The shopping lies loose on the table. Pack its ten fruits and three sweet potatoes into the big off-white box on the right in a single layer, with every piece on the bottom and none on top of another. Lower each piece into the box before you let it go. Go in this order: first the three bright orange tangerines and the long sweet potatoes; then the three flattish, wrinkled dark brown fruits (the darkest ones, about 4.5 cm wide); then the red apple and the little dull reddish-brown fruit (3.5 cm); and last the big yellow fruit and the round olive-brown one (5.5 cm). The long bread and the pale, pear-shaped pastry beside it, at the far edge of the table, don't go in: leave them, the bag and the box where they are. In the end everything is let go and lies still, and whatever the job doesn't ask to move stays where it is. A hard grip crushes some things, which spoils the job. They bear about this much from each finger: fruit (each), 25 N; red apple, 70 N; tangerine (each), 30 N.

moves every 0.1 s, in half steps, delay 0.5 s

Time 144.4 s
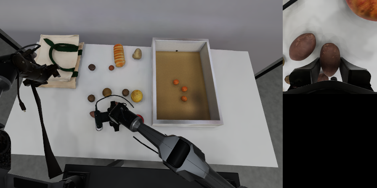C569 R461689284471595512517517403039 L397647321491595529415508448056

R502502500
hold
R502488500
R500474500
R527422510496522502500
R551372521494546504500
R579340537497572510500
R591326552501586514500
R611344551501590514500
R625366544499590514500
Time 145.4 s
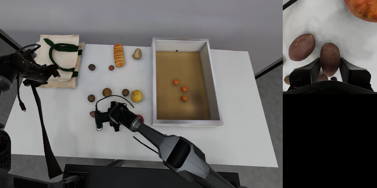C569 R463689282475596509516514402039 L397647321491595529415508448056

R641392537499588512500
R648406535499586510500
R655430538499586510500
R659446540499584508500
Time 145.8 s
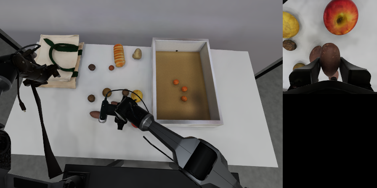C569 R479666286480597516474510404039 L397647321491595529415508448056

R661472540497586508500
R661492542498586506500
R657512540498586506500
R653526538503588508500
